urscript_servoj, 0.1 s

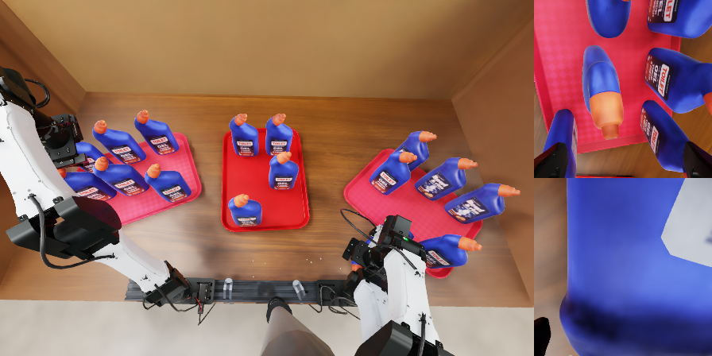R joints -29 53 20 -58 0 5, 83 -294 23, -2 2 -100, -56 -83 -1, 90. L joints 37 113 131 -95 0 -75, 319 477 280, 20 13 -97, 90 37 23, 71. Camera 5 6 811, 42 -1 -91, 1 -100 1
servoj([-0.5022, 0.9284, 0.3542, -1.0202, 0.0017, 0.0856]) # right
rq_move(11) # right
servoj([0.6413, 1.9721, 2.2857, -1.6574, -0.0019, -1.3092]) # left
rq_move(61) # left

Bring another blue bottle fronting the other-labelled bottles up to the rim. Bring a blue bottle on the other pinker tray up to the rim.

servoj([-0.5022, 0.9284, 0.3542, -1.0200, 0.0017, 0.0867]) # right
rq_move(10) # right
rq_move(59) # left
